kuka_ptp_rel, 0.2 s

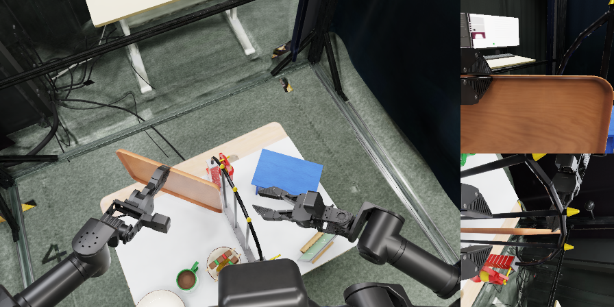R joints 18 -66 0 -145 -54 27 13, 364 -65 302, 44 80 -40, 88 -47 0, 40. L joints -43 88 -66 -131 -15 16 1, 502 213 293, 84 -45 -30, -26 14 -95, 3. Camera 17 39 1359, 44 -3 -90, -11 -99 -2

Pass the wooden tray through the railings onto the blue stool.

R: GRIP(40.3)
L: PTP_REL {A1 0.14, A2 -0.15, A3 -0.14, A4 -0.60, A5 0.07, A6 0.14, A7 0.14}
L: GRIP(0.0)
